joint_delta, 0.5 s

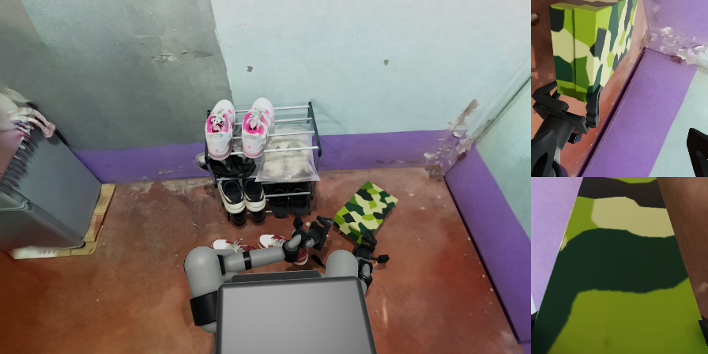R joints 26 11 32 -77 104 18 -21, 348 -459 126, 89 -38 -24, -18 18 -97, 81. L joints -16 9 -79 -97 120 -30 19, 323 -243 315, 48 -72 -50, 47 -28 84, 90. Camera -129 15 1448, 54 -1 -84, -6 -100 -2

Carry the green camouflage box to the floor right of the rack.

R396511466702478464351509 L481501485498522487490501
